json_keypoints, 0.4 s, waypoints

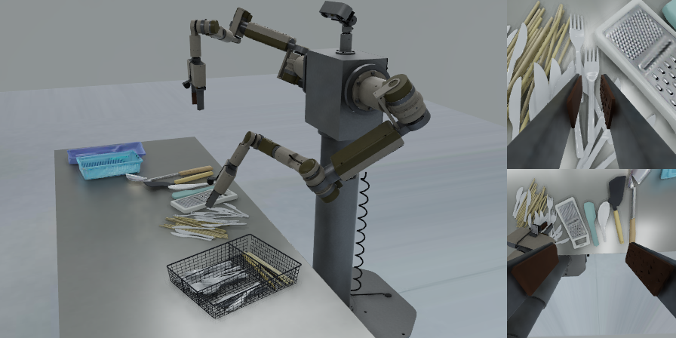R 426 -388 382, -1 -1 -100, -4 -100 1, 84. L 449 -164 50, 46 -20 -86, -39 -92 0, 21. Camera 952 1671 878, -33 -88 -34, -94 35 0
{"right": {"points": [427.2, -386.3, 502.0, 427.8, -335.8, 381.4, 423.8, -439.7, 382.6]}, "left": {"points": [393.9, -140.1, 154.0, 441.3, -183.1, 50.4, 457.4, -145.4, 50.2]}}

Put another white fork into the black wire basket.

{"right": {"points": [427.3, -386.3, 502.0, 427.9, -335.7, 381.3, 423.9, -439.6, 382.6]}, "left": {"points": [389.7, -139.7, 125.4, 438.5, -179.5, 21.8, 451.8, -148.3, 21.7]}}
